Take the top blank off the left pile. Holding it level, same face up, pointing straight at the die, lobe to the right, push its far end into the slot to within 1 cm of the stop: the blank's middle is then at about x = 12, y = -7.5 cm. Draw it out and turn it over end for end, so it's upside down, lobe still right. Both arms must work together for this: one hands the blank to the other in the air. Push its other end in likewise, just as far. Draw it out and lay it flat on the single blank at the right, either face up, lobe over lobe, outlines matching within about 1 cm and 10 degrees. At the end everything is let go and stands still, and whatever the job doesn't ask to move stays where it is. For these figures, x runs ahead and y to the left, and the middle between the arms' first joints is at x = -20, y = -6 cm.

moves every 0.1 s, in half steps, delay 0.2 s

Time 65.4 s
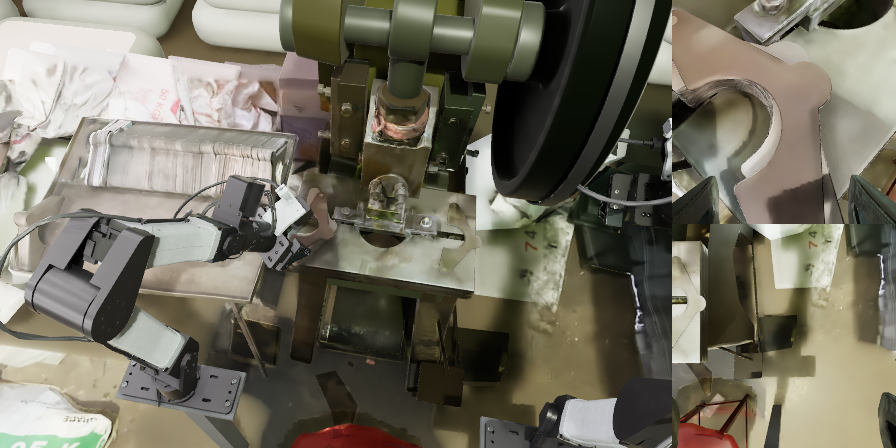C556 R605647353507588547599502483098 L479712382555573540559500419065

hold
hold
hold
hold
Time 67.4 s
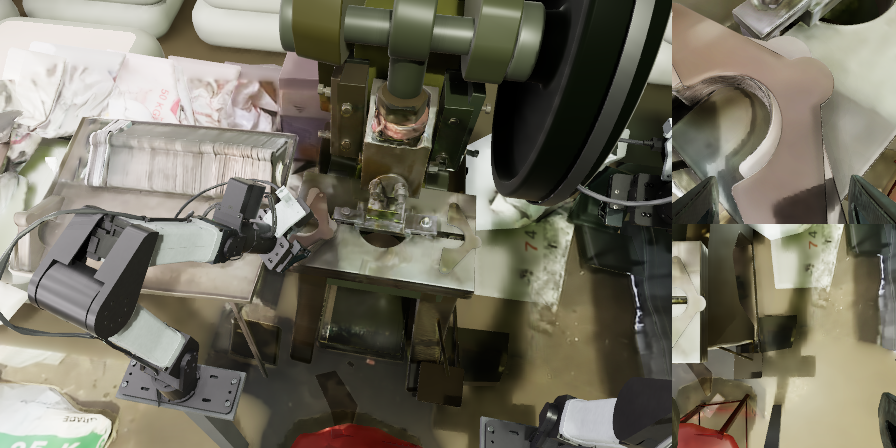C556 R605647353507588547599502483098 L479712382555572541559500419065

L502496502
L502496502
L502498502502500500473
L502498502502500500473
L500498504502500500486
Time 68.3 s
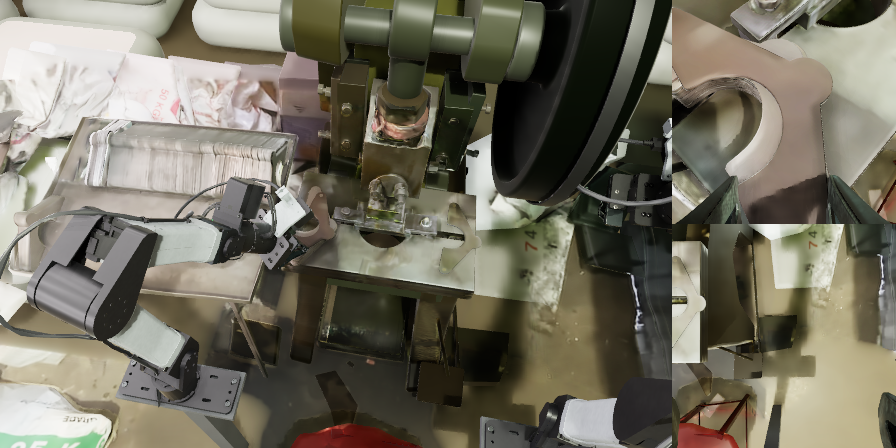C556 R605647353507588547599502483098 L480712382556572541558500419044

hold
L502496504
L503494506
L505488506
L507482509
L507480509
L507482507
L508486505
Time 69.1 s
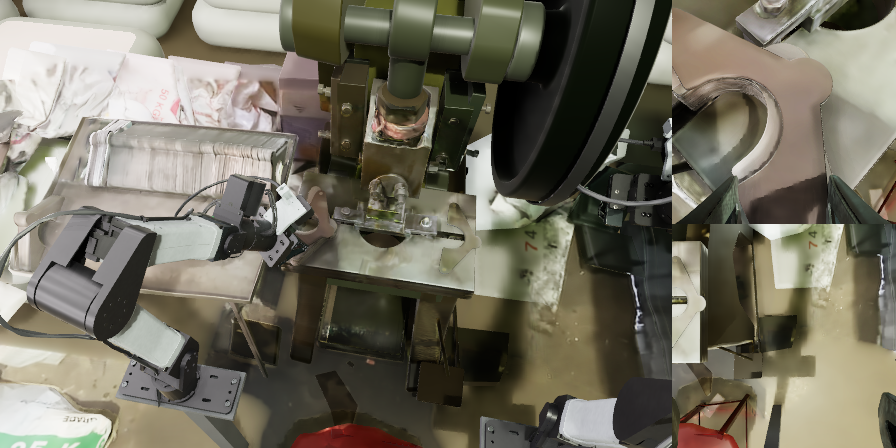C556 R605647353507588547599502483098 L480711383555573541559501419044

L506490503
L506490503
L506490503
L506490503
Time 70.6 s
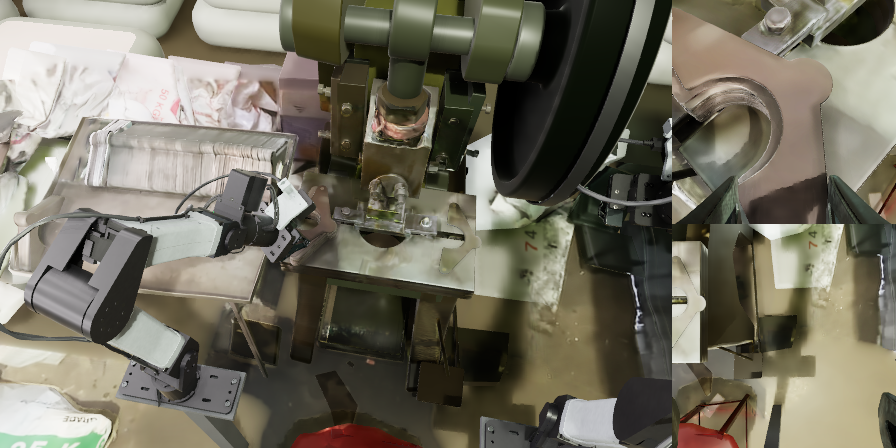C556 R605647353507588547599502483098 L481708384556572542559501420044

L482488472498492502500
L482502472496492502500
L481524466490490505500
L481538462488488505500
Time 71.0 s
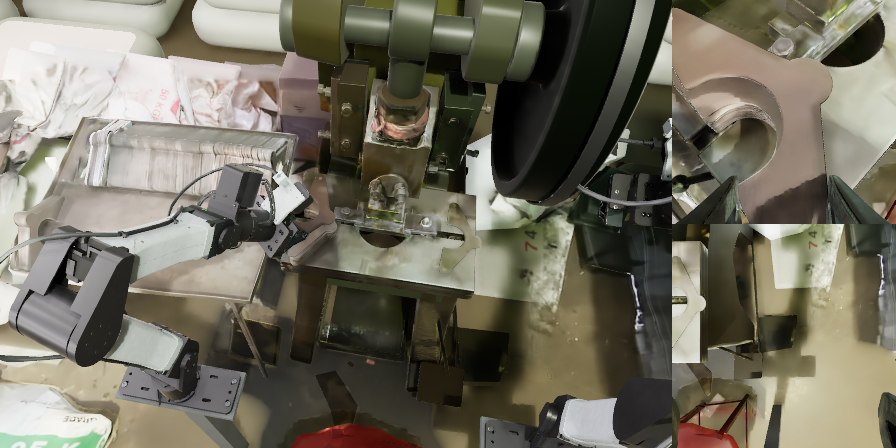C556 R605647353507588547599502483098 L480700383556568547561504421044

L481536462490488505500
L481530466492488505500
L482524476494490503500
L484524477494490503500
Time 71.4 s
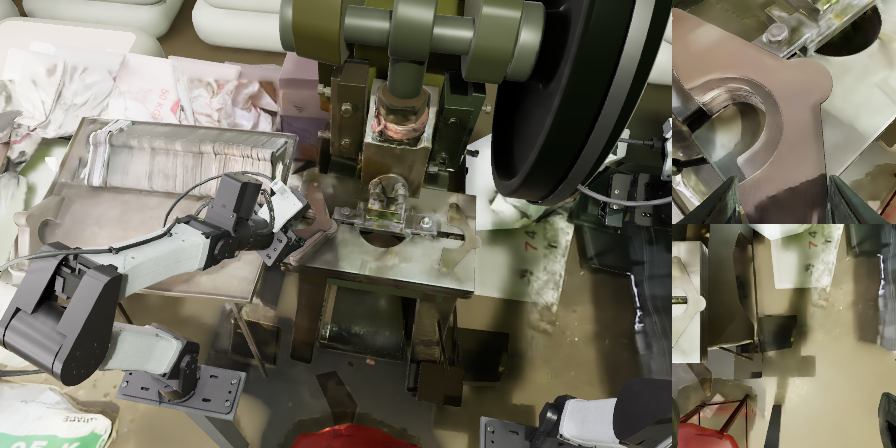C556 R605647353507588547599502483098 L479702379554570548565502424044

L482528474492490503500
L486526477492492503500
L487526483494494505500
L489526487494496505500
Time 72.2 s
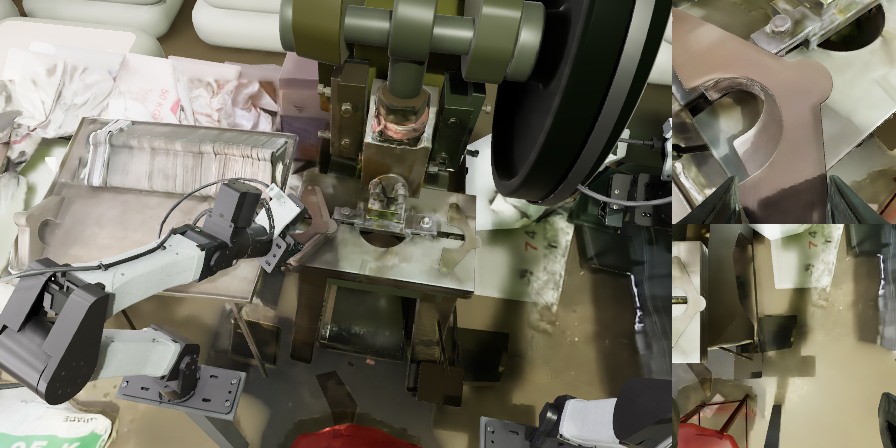C556 R605647353507588547599502483098 L478703377551570550568502427044

L495512494
L498506496
L498504498
hold
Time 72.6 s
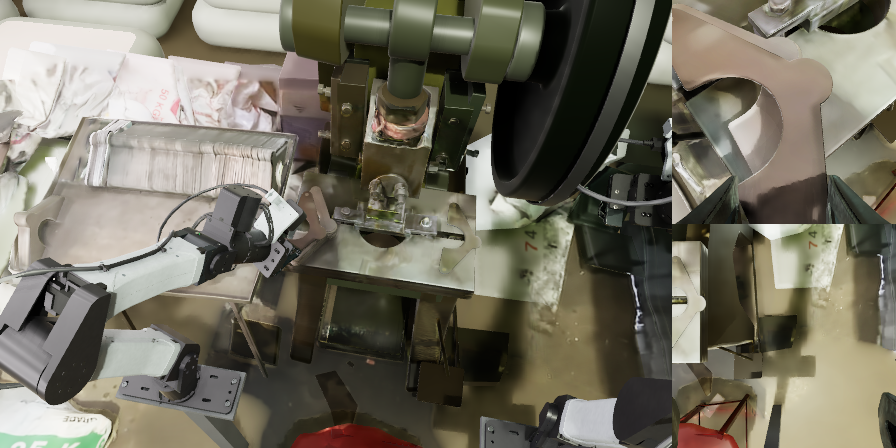C556 R605647353507588547599502483098 L477705376550572549569501428044

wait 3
L498506500
L498510498
L496520496
L496526496
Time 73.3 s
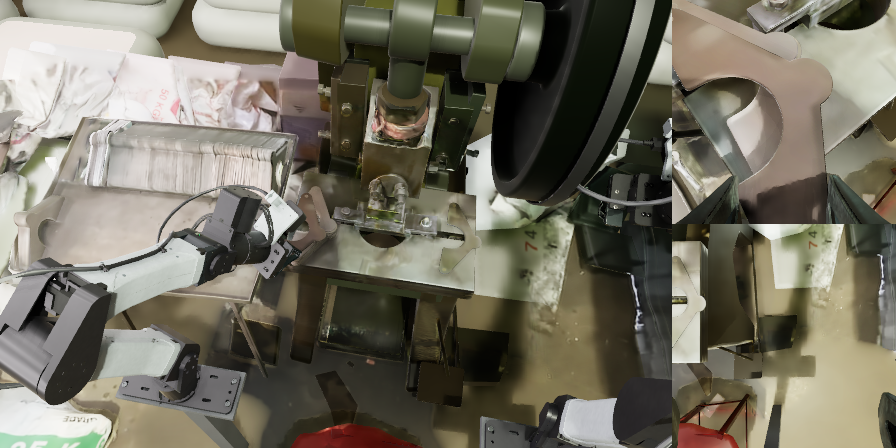C556 R605647353507588547599502483098 L476706375549573548569501428044

L500516502
L502514504
L505508510506502497500
L505506510506502497500
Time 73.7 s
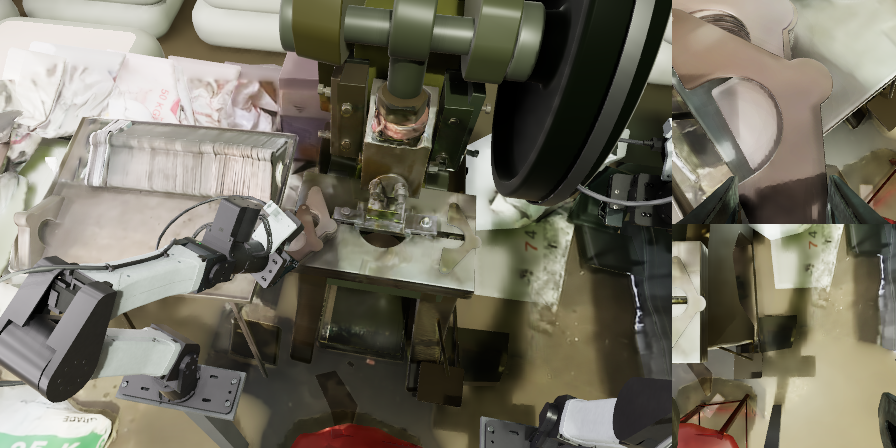C556 R605647353507588547599502483098 L475711373548574546569500428044

L505504508506502497500
L503504506
L501504506
L502502504
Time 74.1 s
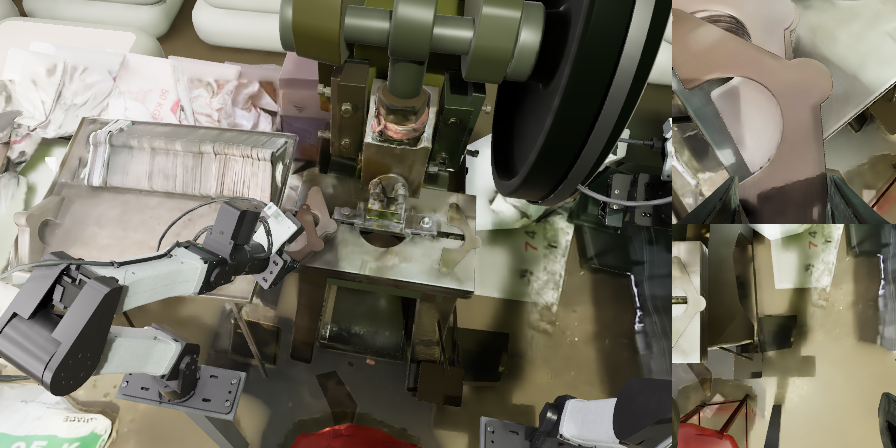C556 R605647353507588547599502483098 L475712373549573548569501428044

L502502504500502500516
L502502502500502500516
L502502502500502500511
hold
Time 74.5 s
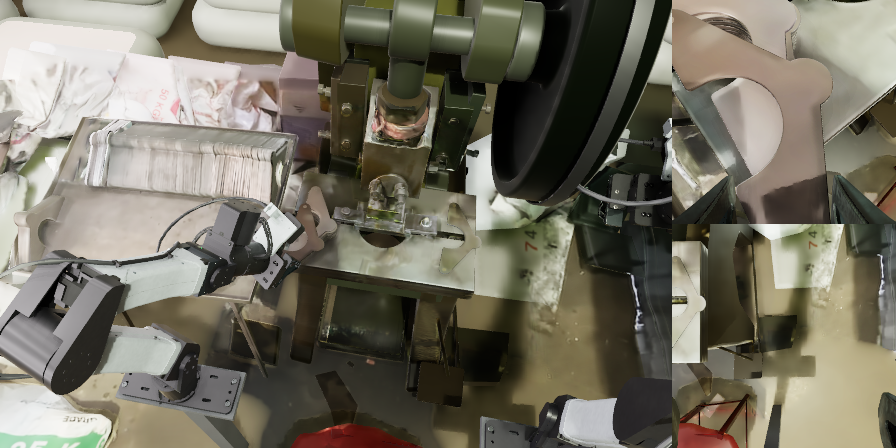C556 R605647353507588547599502483098 L475712374550572548569501428058

hold
hold
L502500500
L502500502
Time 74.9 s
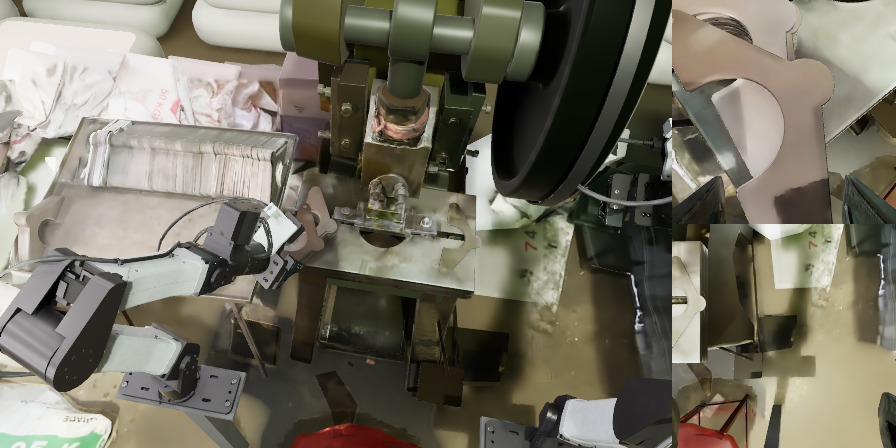C556 R605647353507588547599502483098 L475712374550572548569501427059

L505502506
L507504509
L511502513
L513498515
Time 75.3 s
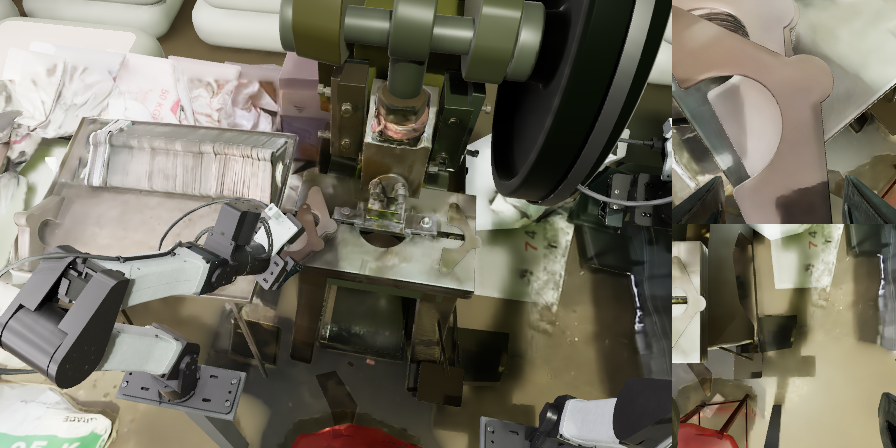C556 R605647353507588547599502483098 L476714374549573547568501427059

L513494515
L513490515
L509490513
L507490511
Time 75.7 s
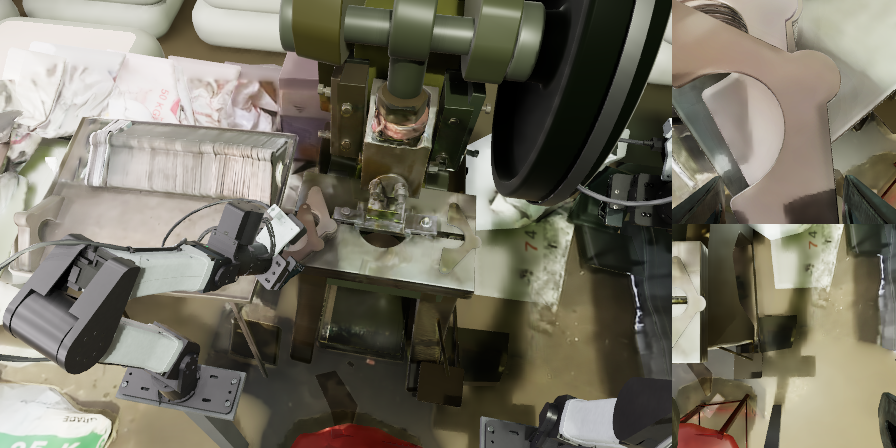C556 R605647353507588547599502483098 L476715375549573547568501427059

L507490509
L505490508
L505490508
L505492506
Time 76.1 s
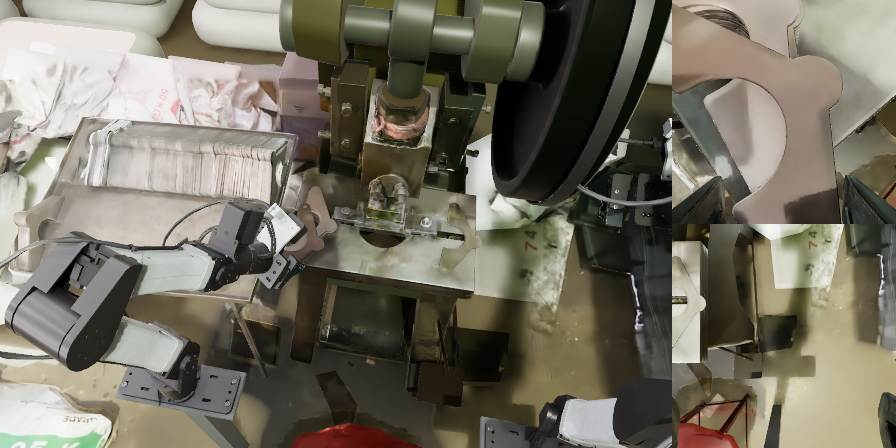C556 R605647353507588547599502483098 L476715375550573547568501427059

L504496502
hold
hold
hold
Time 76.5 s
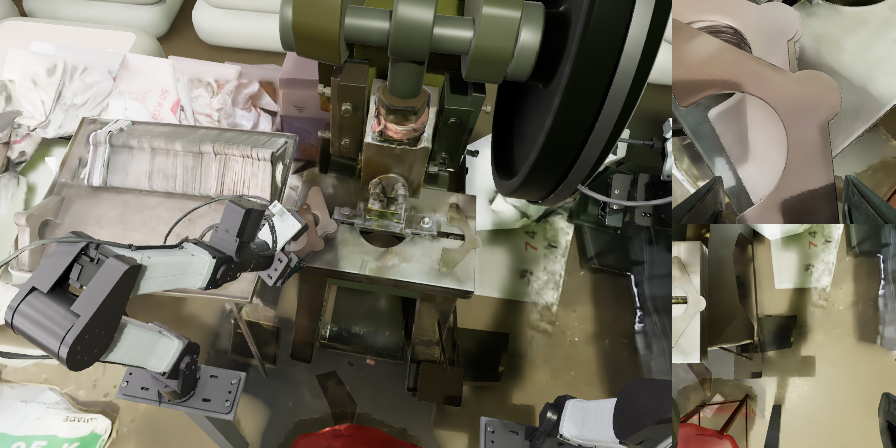C556 R605647353507588547599502483098 L477714376550572548568501427059

hold
L496502498
L493500493
L493500493
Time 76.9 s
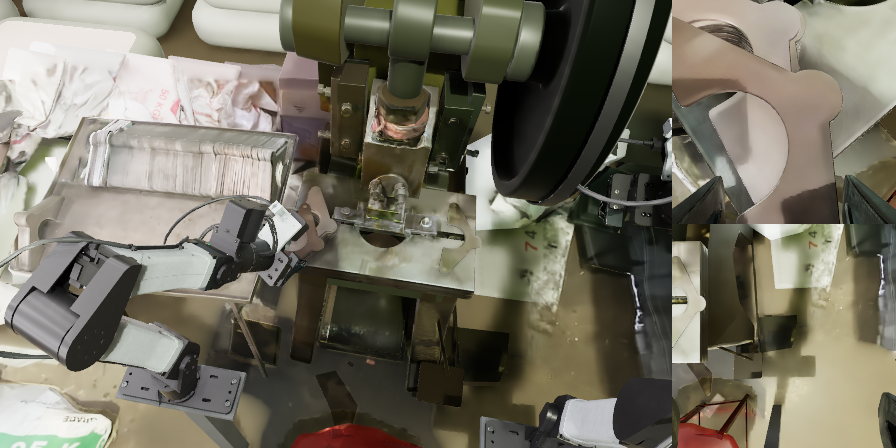C556 R605647353507588547599502483098 L477714376550572549569502427059

L493502493
L495502494500500500475
L495504492498500500475
L495504492498500500486
L493504493498500500490
L495504492498500500490
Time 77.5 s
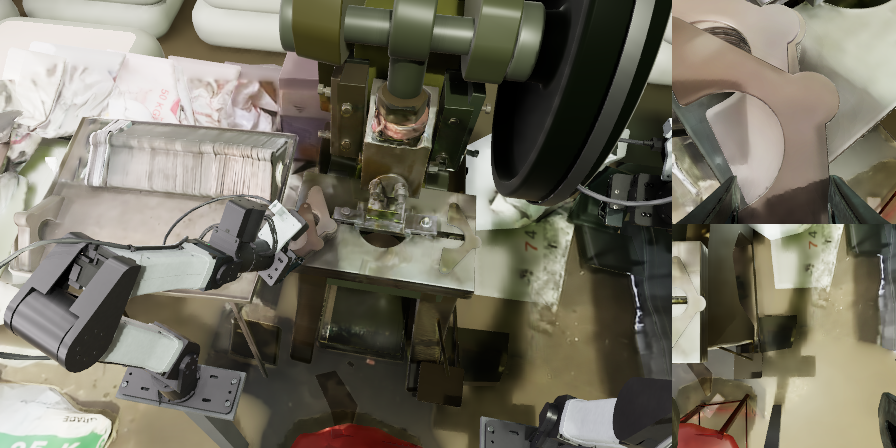C556 R605647353507588547599502483098 L477714376550572549569502427044

L497504492498500500490
L497504494
L498504496
L498504498
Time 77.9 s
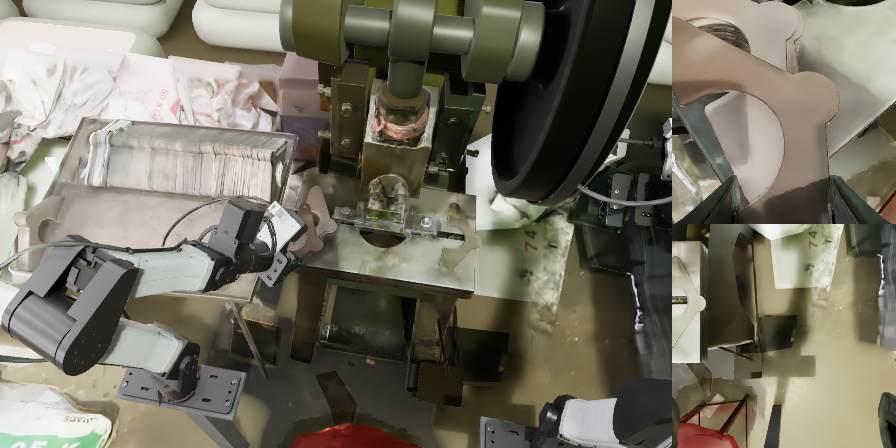C556 R605647353507588547599502483098 L477714375550572549569502427044

L498504498
L498504498
L498502498
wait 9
L502498500
L504492502
L508476505
L509462507
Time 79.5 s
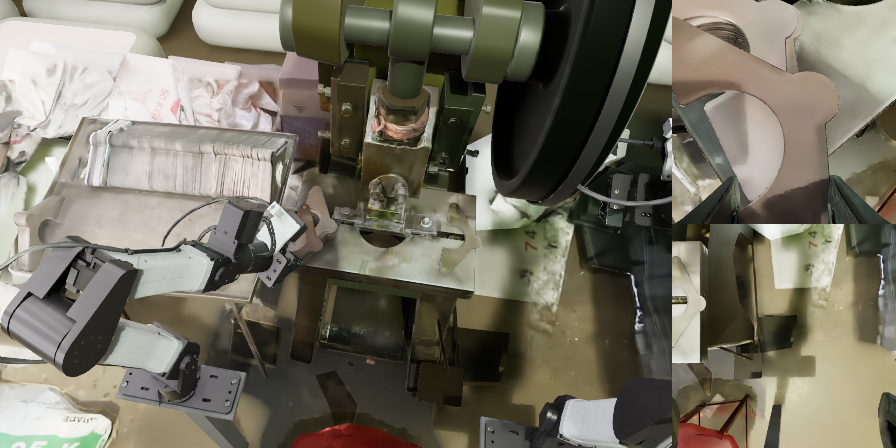C556 R605647353507588547599502483098 L477714375550572548569501427044

L528452500500496500490
L546444498504492498490
L569446490508488497490
L579452491510482497490
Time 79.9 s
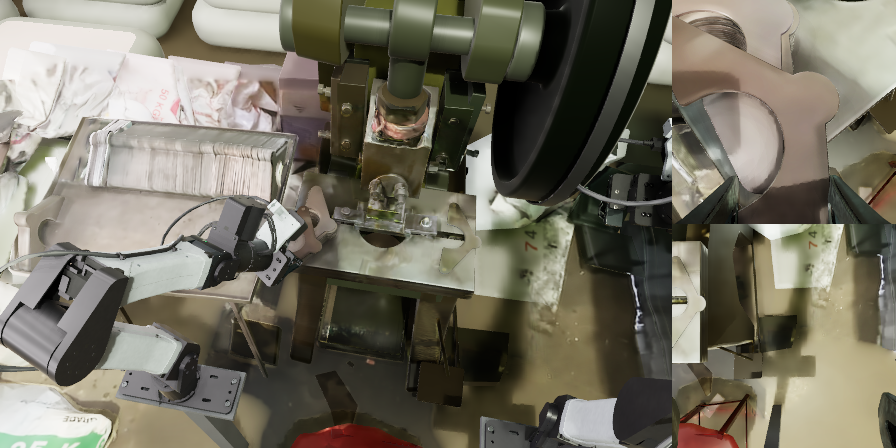C556 R605647353507588547599502483098 L479711372549575545569499427044

L568458498510478495490
L566464498510476495490
L569470494511476493490
L567472494513478493490
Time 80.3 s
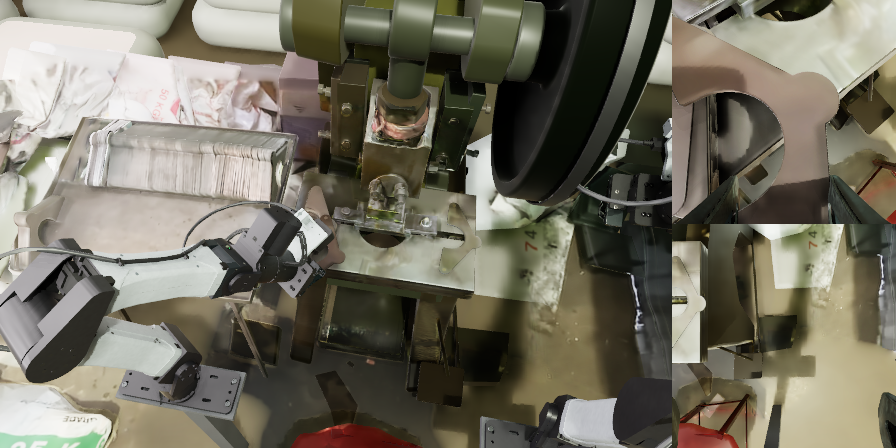C556 R605647353507588547599502483098 L490709365547576545570500428044

L575472492513480491490
L581470497513480489490
L576468501513484489490
L578472509513484487490
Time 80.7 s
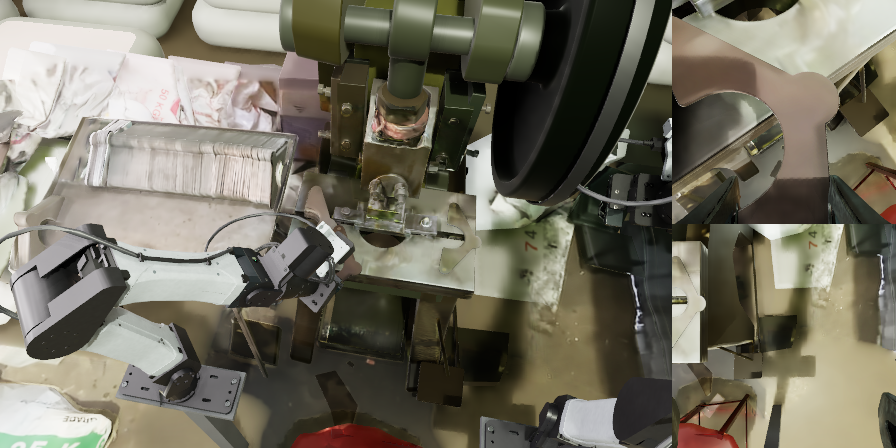C556 R605647353507588547599502483098 L499710359543577547572502431044

L573474516513484487490
L575478517513488487490
L567474518513490485490
L562470521515492485490
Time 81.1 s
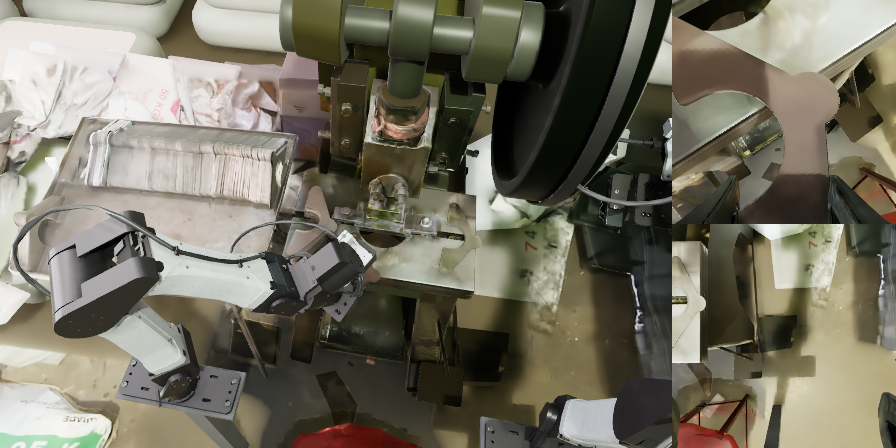C556 R605647353507588547599502483098 L507712356540578548574503433044

L558470525515492485490
L556472525513492485490
L552472525513494485490
L550472522513494487490
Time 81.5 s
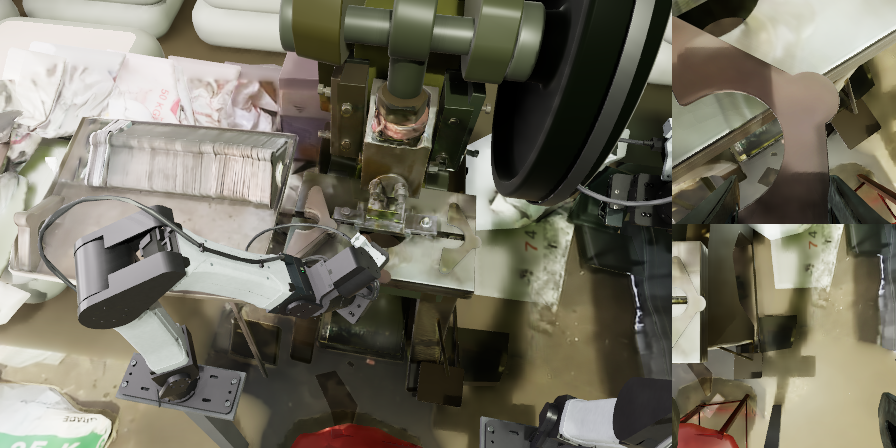C556 R605647353507588547599502483098 L511713357540577549575503434044

L548472520513496487490
L546472522513496487490
L544474526513496487490
L540474524513496487490
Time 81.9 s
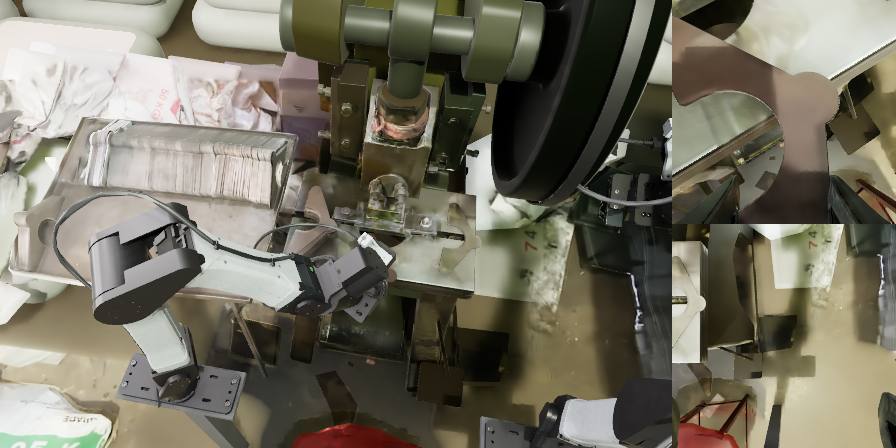C556 R605647353507588547599502483098 L514714358540577550576503435044

L536472523513496487490
L534470521513496487490
L532468521513496487490
L532470519511496487490
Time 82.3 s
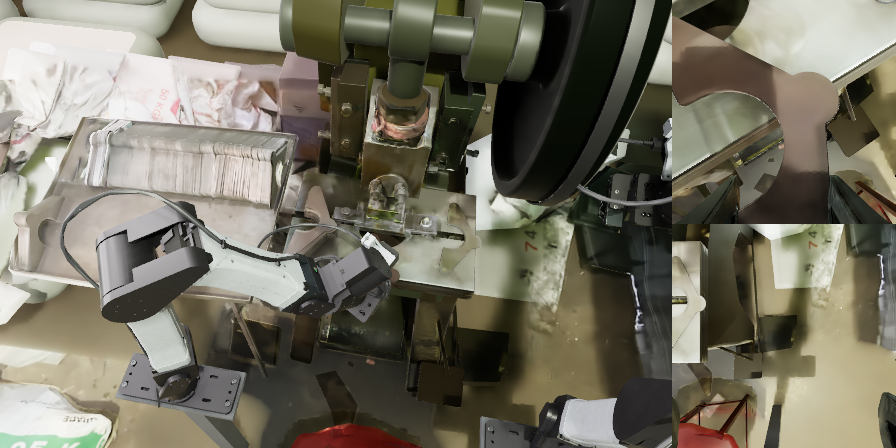C556 R605647353507588547599502483098 L515714358540577550576503435044

L530470521511496489490
L527474518511496489490
L517480512509498493490
L508492505
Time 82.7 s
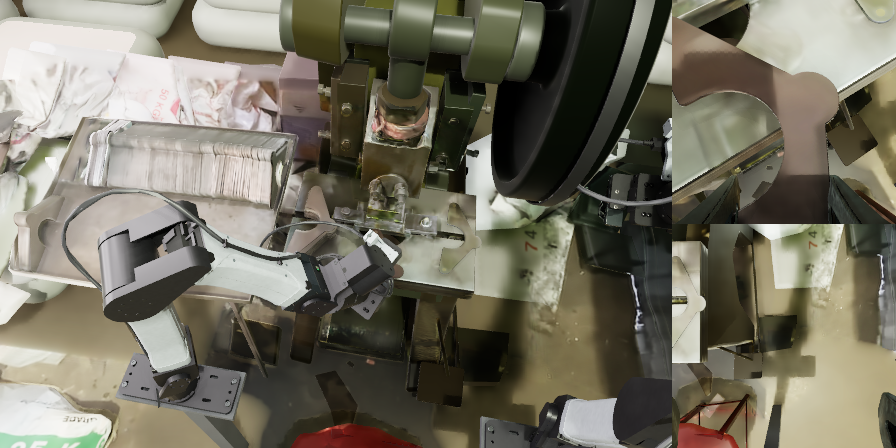C556 R605647353507588547599502483098 L518711360542574553577502436044

hold
hold
hold
hold
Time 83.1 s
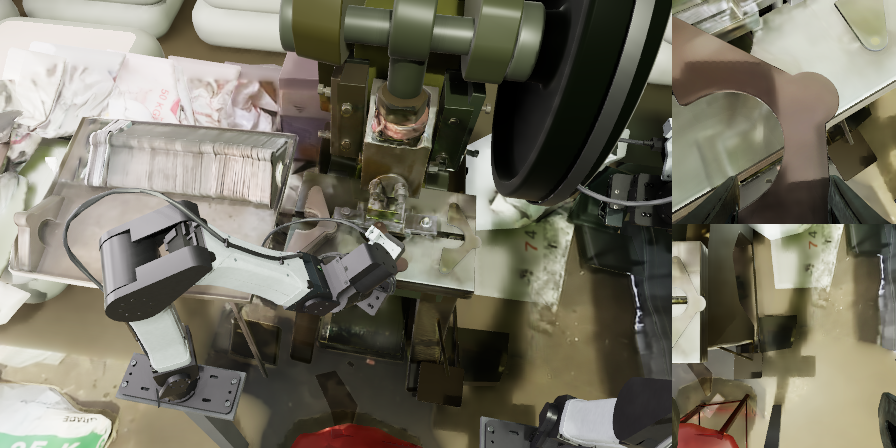C556 R605647353507588547599502483098 L519711361543572555577502437044

hold
L504498504498500500490
L505498510496500500490
L505498512
L501504512
L495508512496502504490
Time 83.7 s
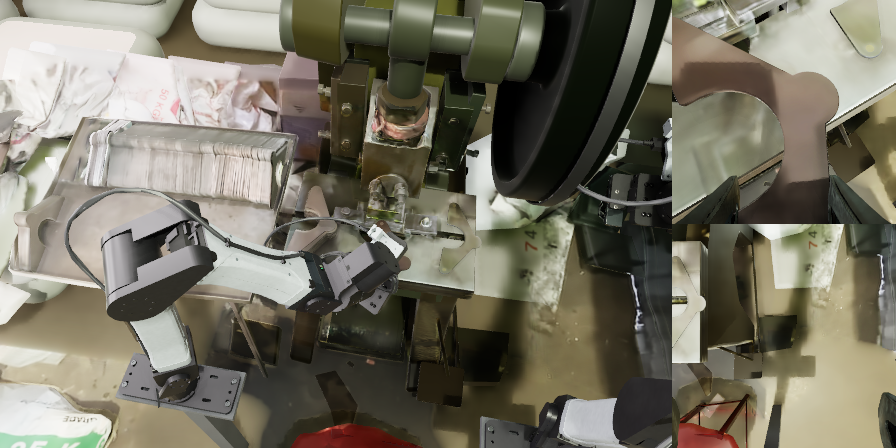C556 R605647353507588547599502483098 L521709362544571555577501436044

L493510511496502504490
L495508508496502504490
L497508508
L497506510
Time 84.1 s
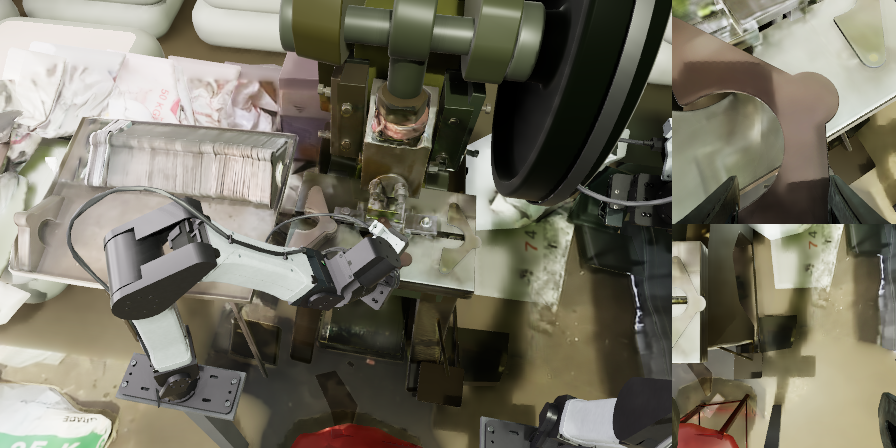C556 R605647353507588547599502483098 L521709363544571555577501437044

L495506512
L495504514
L495502516
L495500516
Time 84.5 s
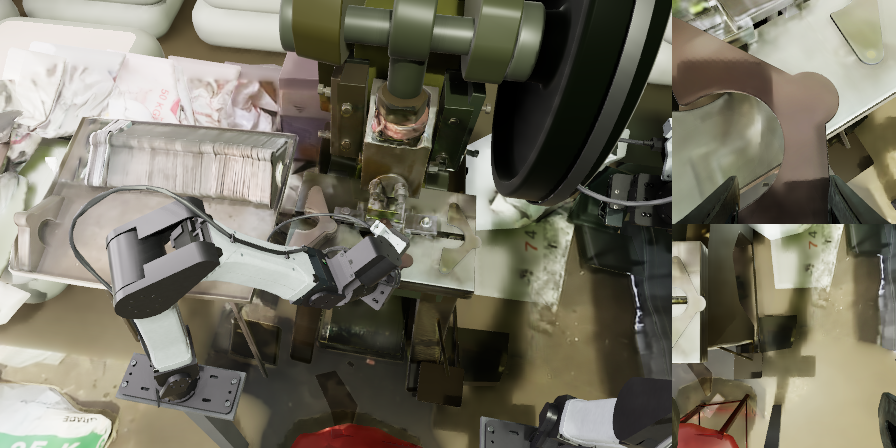C556 R605647353507588547599502483098 L521710363544572553576501436044

L495500516
L495500516
L495498516
L495498516
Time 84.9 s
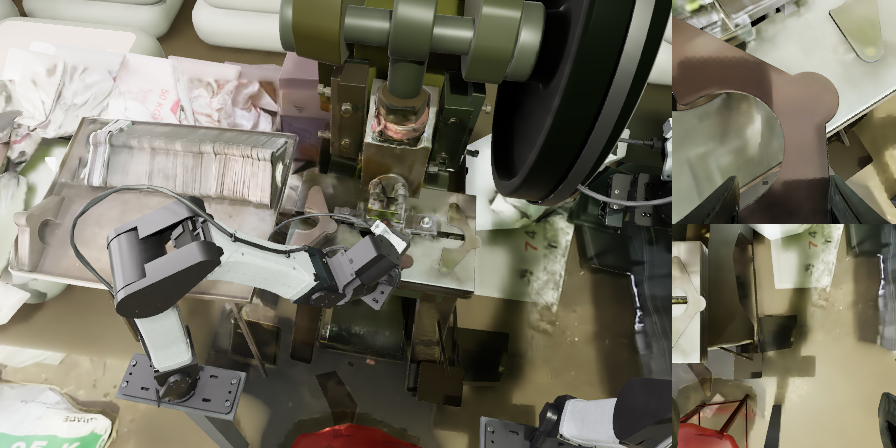C556 R605647353507588547599502483098 L521710363544573553576501435044

L495498514
L498498504
L502498496
L502498496
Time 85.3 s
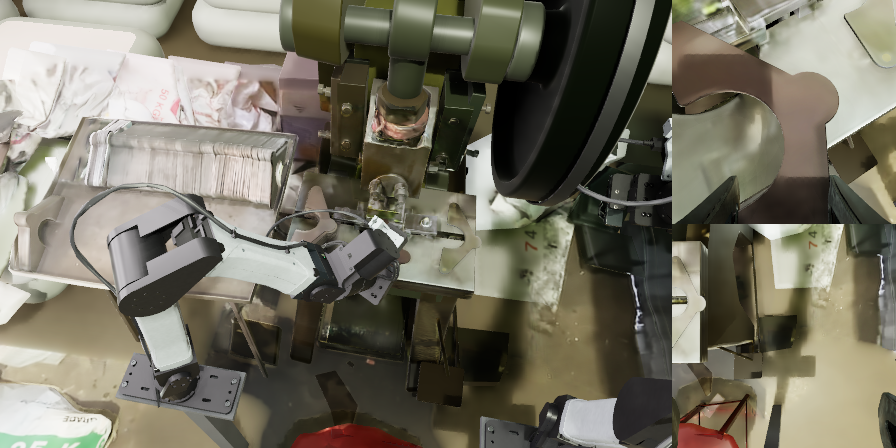C556 R605647353507588547599502483098 L520710366543573553577501437044

L502498496
L502498496
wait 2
L501502506
L503504512500500502490
L503504512
L505504514
L500504518
L503502516
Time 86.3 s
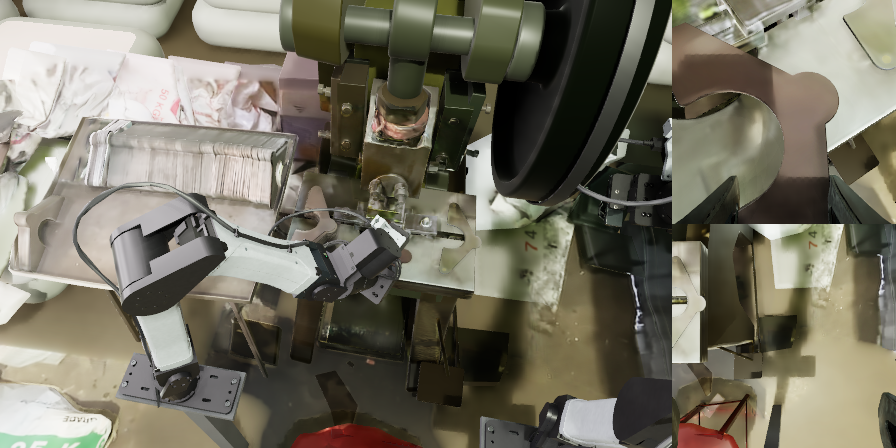C556 R605647353507588547599502483098 L521711366543573553577502436044

L503502514
L505502512
L503502510
L503502508
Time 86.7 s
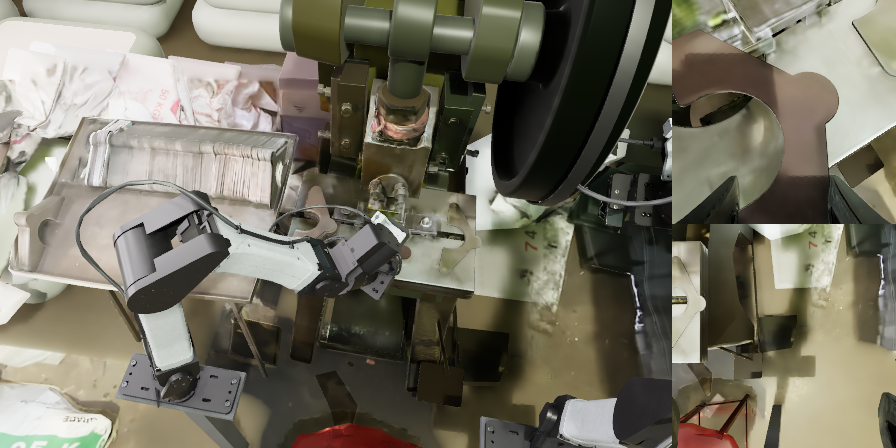C556 R605647353507588547599502483098 L521711369542573554577503436044

L504502504
L504502502
L504502502
L504502502
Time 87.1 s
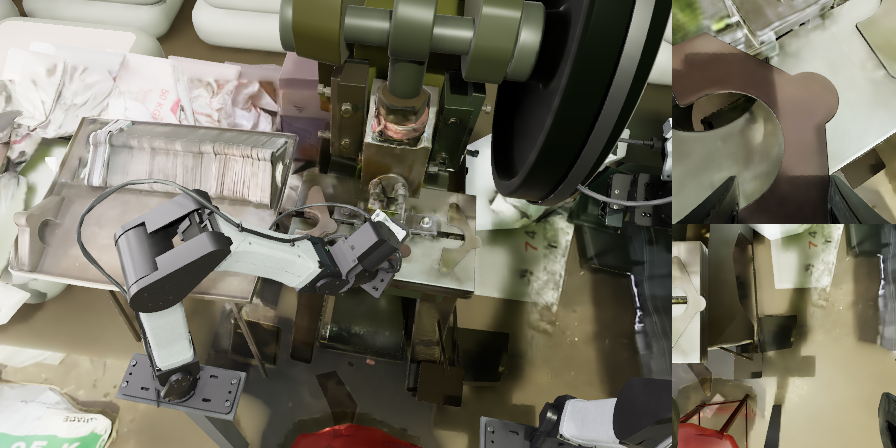C556 R605647353507588547599502483098 L521711370542573554577503436044

hold
hold
hold
hold
hold
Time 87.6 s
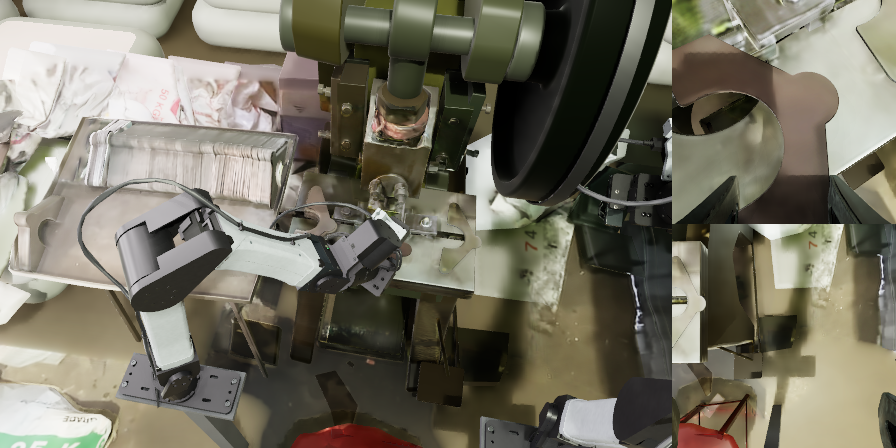C556 R605647353507588547599502483098 L522711370542573553577502436044

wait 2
L498502498
L497502490
L495502484
L491504465
L486504449500498502490
L483504436502502504490
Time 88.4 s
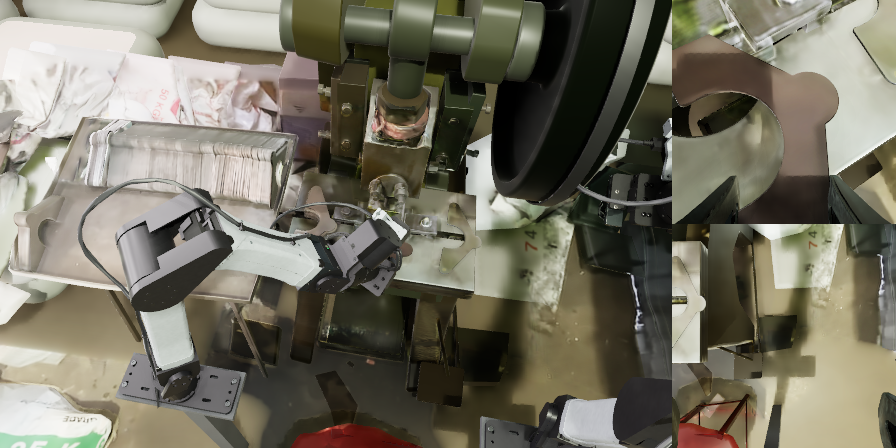C556 R605647353507588547599502483098 L522711369543573553577501436044

L479498436502502504490
L484496450504512504490
L489494465508520503490
L496492478512532501490
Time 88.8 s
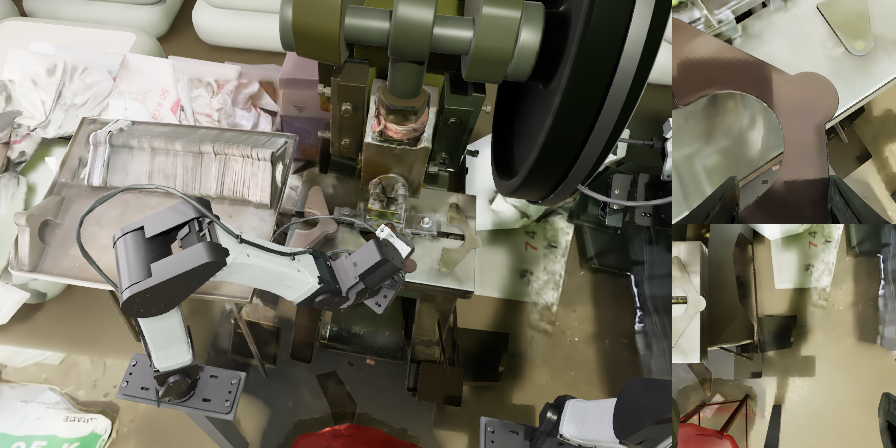C556 R605647353507588547599502483098 L523711360545573551573502432044

L508486479516544499490
L518478479518552496490
L524470482523554494490
L523466484527554490490
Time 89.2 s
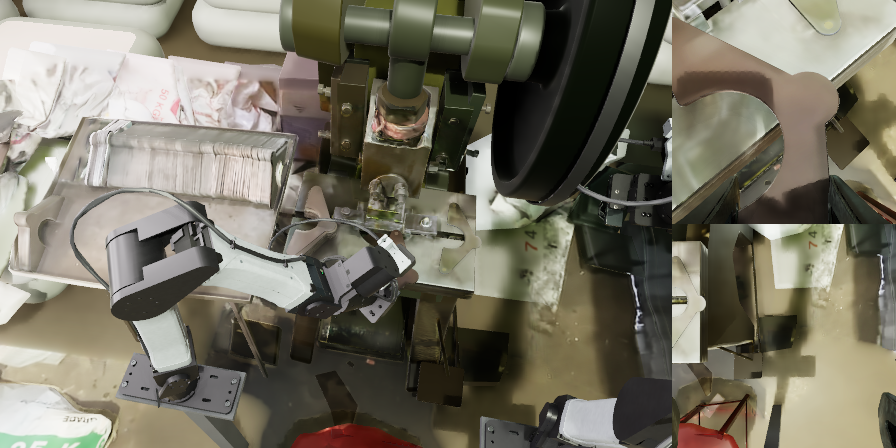C556 R605647353507588547599502483098 L524712357553571546561506421044

L524464482529556490490
L520462480531556489490
L520458478531554487490
L518454477535552485490
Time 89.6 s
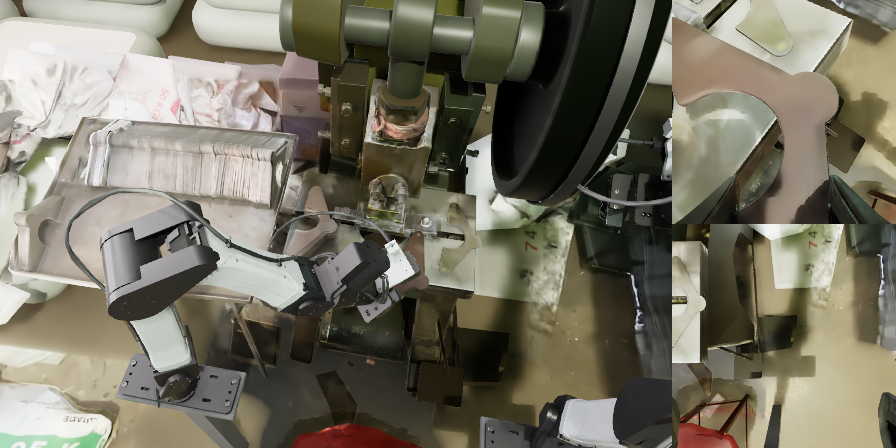C556 R605647353507588547599502483098 L527709356565565539540515410044

L518452475535552485490
L516450475538550483490
L514448475540550483490
R493508487 L510448473542548482490
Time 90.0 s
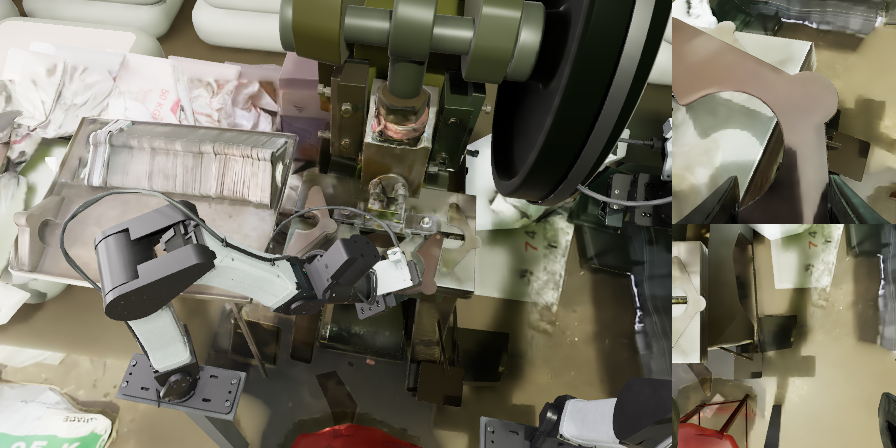C556 R605647353507588547599502483098 L529706354576557532519527406044

R484516477500502502500 L508446473542548482490
R474532456500504504500 L504448472540544481490
R467538443503506506500 L504450472538540481490
R465538445503506506500 L502454472534534481490
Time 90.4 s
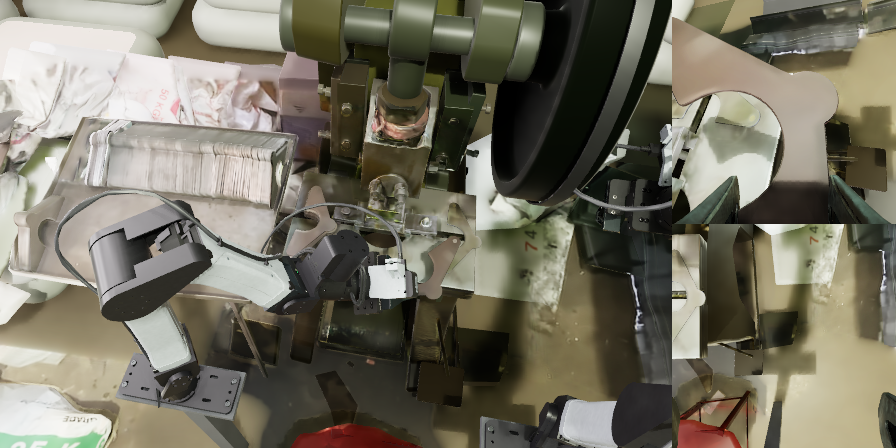C556 R603650349506589546598502482098 L530701353584548524502542409044

R464542451505506506500 L500458474534532483490
R464550457505504508500 L498458474532530483490
R464560455503506508500 L496456476532528483490
R474538472503504506500 L496462478525522486490
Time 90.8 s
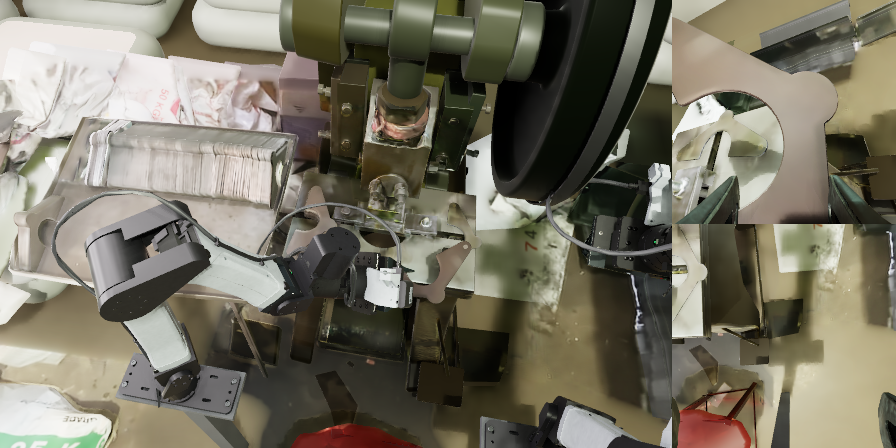C556 R598658339505589546598505480098 L531698351590540519492556417044

R476538476505504506500 L494462477525522486490
R478548474505506506500 L492464475525522486490
R471568463501506510500 L490464475529524484490
R476546472503504508500 L492470477523520486490
